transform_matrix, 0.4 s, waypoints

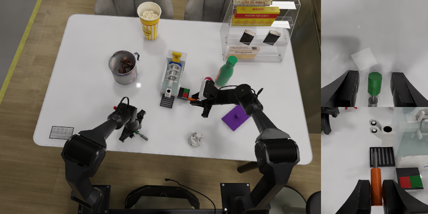R 402 -91 128, 16 75 -65, 98 -21 0, 11. L 286 160 15, -2 -5 -100, 85 -52 1, 34. Camera 13 40 978, 38 1 -92, 6 -100 1
right matrix: 0.138 0.978 0.159 0.402 0.630 -0.210 0.747 -0.091 0.764 -0.003 -0.645 0.128; gripper: 0.011
left matrix: 0.520 0.854 -0.023 0.286 0.852 -0.521 -0.050 0.160 -0.055 0.006 -0.998 0.015; gripper: 0.034

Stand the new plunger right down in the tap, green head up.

right matrix: 0.138 0.978 0.159 0.402 0.630 -0.211 0.747 -0.091 0.764 -0.003 -0.645 0.128; gripper: 0.000
left matrix: 0.521 0.854 -0.023 0.286 0.852 -0.521 -0.050 0.160 -0.055 0.007 -0.998 0.015; gripper: 0.003
